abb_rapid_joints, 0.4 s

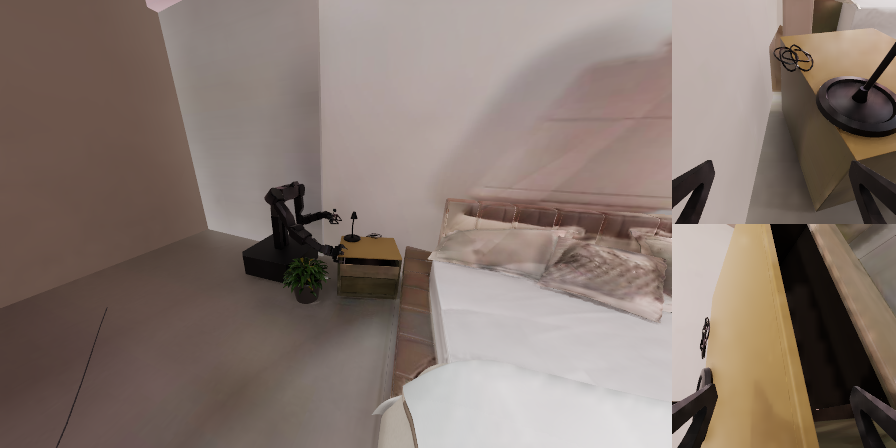R joints -46 12 -13 -24 -51 23 50, 660 -247 357, 67 59 -45, -3 -58 -81, 99. L joints -1 -6 1 112 5 1 -43, 448 229 458, 93 0 -37, 0 -100 -1, 99. Camera 1076 -1603 1139, -32 88 -34, 94 34 0
T_ROB_R: MoveAbsJ [-45.6,11.8,-12.7,-24.0,-50.9,23.3,49.9], vmax, fine, tool0;
T_ROB_R: g_MoveTo 98.6;
T_ROB_L: MoveAbsJ [-0.8,-5.9,0.6,112.3,5.3,1.3,-43.1], vmax, fine, tool0;
T_ROB_L: g_MoveTo 99.1;

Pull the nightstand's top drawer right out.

T_ROB_R: MoveAbsJ [-44.1,12.0,-12.6,-23.5,-50.7,23.7,50.0], vmax, fine, tool0;
T_ROB_R: g_MoveTo 98.5;
